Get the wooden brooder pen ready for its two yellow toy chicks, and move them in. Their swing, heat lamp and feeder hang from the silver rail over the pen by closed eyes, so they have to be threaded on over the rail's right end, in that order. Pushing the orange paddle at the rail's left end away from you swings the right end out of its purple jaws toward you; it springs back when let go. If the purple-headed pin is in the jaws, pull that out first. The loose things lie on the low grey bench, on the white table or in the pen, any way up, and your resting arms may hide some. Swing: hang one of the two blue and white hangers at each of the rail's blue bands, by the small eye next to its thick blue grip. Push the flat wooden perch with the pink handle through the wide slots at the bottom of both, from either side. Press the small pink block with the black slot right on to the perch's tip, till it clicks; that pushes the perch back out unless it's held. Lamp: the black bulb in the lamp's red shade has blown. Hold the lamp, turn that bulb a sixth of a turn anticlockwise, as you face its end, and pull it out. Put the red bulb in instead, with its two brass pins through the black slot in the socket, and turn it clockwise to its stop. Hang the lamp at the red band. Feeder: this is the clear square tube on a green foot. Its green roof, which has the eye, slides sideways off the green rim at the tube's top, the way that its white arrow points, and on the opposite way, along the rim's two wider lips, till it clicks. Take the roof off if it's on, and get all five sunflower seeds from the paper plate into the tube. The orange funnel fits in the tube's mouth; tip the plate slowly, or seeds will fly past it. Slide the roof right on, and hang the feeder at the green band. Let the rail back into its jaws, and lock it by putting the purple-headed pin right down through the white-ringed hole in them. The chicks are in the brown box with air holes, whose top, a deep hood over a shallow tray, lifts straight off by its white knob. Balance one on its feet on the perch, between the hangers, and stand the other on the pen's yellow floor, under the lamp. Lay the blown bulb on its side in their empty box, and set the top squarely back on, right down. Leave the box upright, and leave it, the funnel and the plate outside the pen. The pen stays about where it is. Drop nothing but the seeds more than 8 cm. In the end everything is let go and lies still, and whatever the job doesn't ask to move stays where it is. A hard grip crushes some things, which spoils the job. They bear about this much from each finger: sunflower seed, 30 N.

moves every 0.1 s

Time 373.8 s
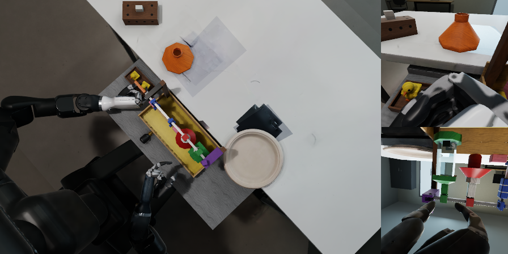C585 R486746238584517551448507585031e489743143 L456775315554534577582499442018e353745286

L497477480498504502490
L497484467496507502490e484498496
L496490461495507503490e486500493
L497493460495507503490
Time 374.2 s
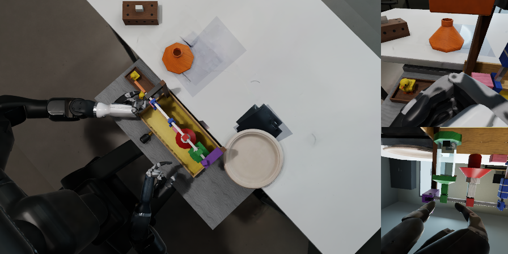C585 R486746238584517551448507585031e489743143 L455768303559539570577499436018e348743286

L499493461495507502490
L503494461496507502490
L508494459498507501490
L519496454500508499490
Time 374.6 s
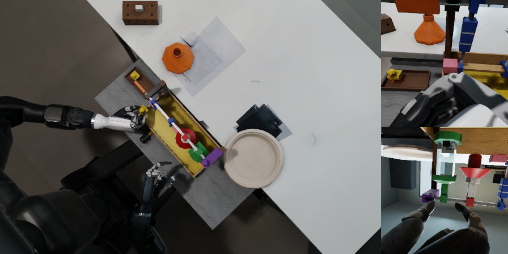C585 R486746238584517551448507585031e489743143 L457766288564543563571498429018e349744285

L528499449501509498490
L535502448502509497490
L539502450503509497490e542513494
L538503452503508497490e544510497
